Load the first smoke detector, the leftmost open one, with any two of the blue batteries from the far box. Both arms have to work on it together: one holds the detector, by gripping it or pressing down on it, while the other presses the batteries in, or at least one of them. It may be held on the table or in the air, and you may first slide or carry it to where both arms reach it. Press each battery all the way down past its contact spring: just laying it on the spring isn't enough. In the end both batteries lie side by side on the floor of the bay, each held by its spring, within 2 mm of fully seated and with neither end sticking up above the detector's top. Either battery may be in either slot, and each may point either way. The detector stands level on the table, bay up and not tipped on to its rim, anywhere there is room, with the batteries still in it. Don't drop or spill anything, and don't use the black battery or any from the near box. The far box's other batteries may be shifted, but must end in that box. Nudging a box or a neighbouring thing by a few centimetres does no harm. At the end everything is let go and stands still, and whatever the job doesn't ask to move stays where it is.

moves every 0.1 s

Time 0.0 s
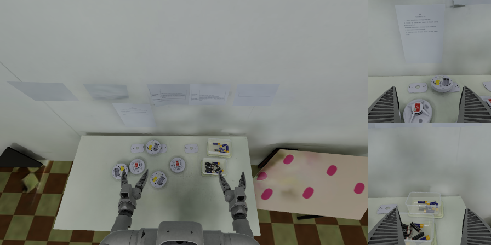C561 R565780321504540591600499496119e544723164 L434778325502538592600500498119e450723165

R499501503499498499500 L499501500
R499502505497497497500 L497502499
R497503513494493494500 L494504498500502500500e476497496
R496504518492490492500 L492505497e468496495
R494502522492488491500 L491508496501504500500
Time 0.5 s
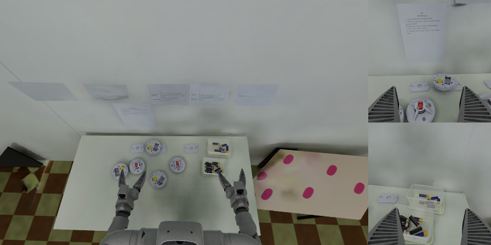C561 R565783325499551586599490508119e553736171 L431779324504538592600500496119e442722165

R493501524492487491500 L488511495501504500500
R494500526491487490500 L484513494501504500500e471497500
R494499526491487490500 L481513494501505499500e466496500
R495497527492487489500 L481516493500506500500
R498499527495486490500 L482514494501505500500
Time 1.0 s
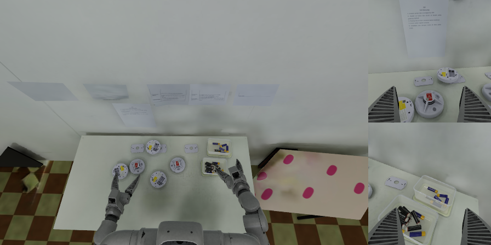C561 R561786335488565575592479533119e580759203 L421786320511537592599500488119e431721165

R502499517495493493500 L490508497501503500500
R503500516493494491500e587462572 L490508497501503499500e486501503
R501504519489491488500e594442589 L484510495501504499500e482502504
R505504525486488484500e590430606 L481514493501505500500
R510501532485485482500e583414614 L481513493501505500500
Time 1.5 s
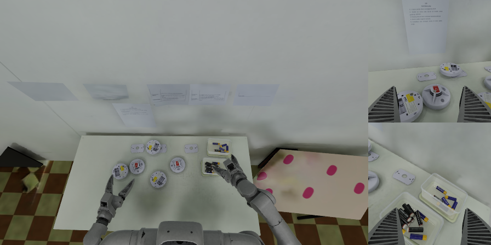C561 R556790340482574564583477550119e605750226 L412792317518536592598499481119e424723167

R515499536485484480500e571396614 L480513494501505500500
R527493543488486479500e545407606 L481513494501505500500
R532487547491489480500e516433592 L481513494501504499500
R523486546491488483500e503441584 L480513495501504499500
R518487545490486483500e496436584 L479514494501505500500
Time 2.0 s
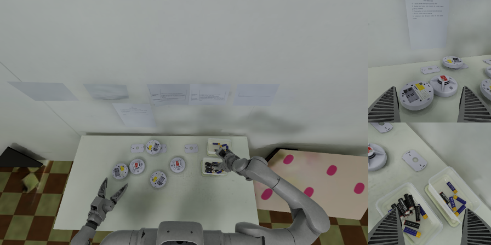C561 R555796347485588544565475572119e620726261 L402799313526535590596499473119e417726172

R518485548490485482500e491430582 L479513494502505500500
R520482543493488484500e491436567 L486507497501503500500
R521481545492487483500e485434567 L489505499501502500500
R520481545492486482500e480438564 L490506497501503500500
R519479542494488484500e480444554 L490506498
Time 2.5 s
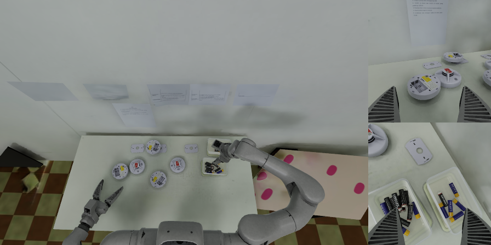C561 R557799355492596528548479585119e616713282 L395804311530534589595499468119e411730176

R515478539496490487500e480451544 L493503499
R506477536499492491500e483461531 L495502499501502500500
R496483526501494496500 L496502499
R495492516500496497500 L496501501
R498497510498497497500 L497500500
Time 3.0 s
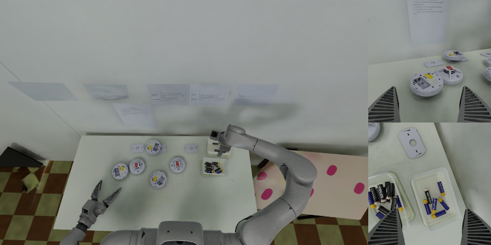C561 R560794365501597523537479591119e610700295 L393805311532533589594499466119e410731178

R498498507499497498500e493484508 L498500500
R498498508499497499500e494482507 L498500500
R497495510499497499500 L497500500500501499500
R497496510499497498500 L497500500
R498498506 L499501500
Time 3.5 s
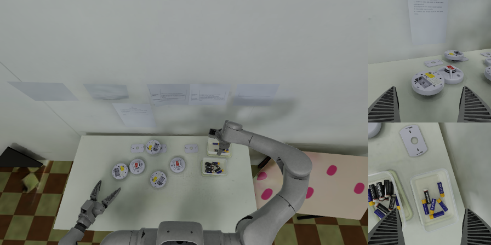C561 R559794367503598518531481593119e606694299 L391806310533533588594499466119e409732179

R499498504
R500499502
R501499502
R501499502
hold
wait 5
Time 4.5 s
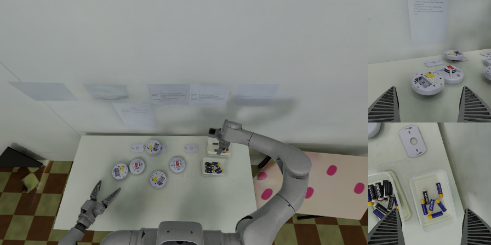C561 R559794368504598519531481593119e606693299 L391806310533533588594499466119e408732179

R501502501501498500460 L501501502
R502503502501496500460 L501503505
R505506502501490500460 L502507510500499501500
R507507504503486500460 L502510514
R506507505503484501460 L504513520500497500500
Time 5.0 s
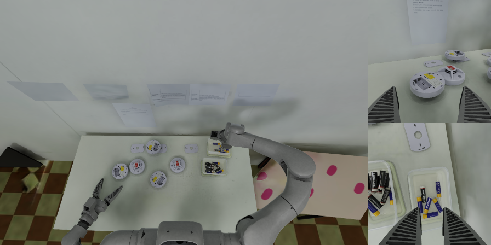C561 R563797370502598522515478596035e610692295 L393808315532532589594499466119e409735181

R507507506503483501475 L505517524500496500500
R507508506503483500490 L505516525
R507508505503483500500 L504515524500498500500
R508509505503483501500 L503513523
R509509506503483501500 L503511521
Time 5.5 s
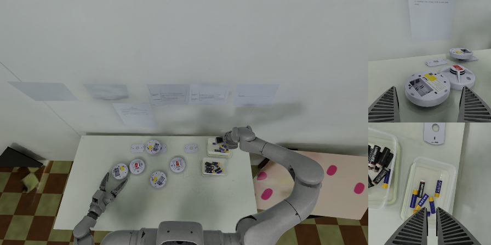C561 R568803374494596527484473595017e615692288 L397816327529532590595498470119e409743188

R508511506502486500500 L502510520
R507513506502487500500 L502510519
R503519505501492500500 L502508517
R500522503500497501500 L501506514
R499518501 L500505509
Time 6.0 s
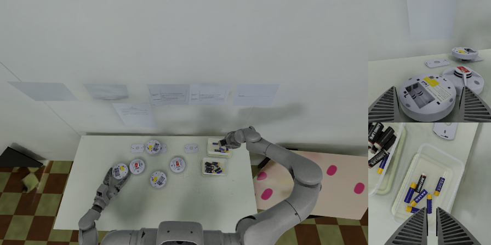C561 R570810377490595528469470590017e616695287 L399819335529532590595498470119e408747193

R498515501 L499504505
R497513502 L499504503
R497511502 L499504503
R497510501 L499503502
R496508501 L498503502
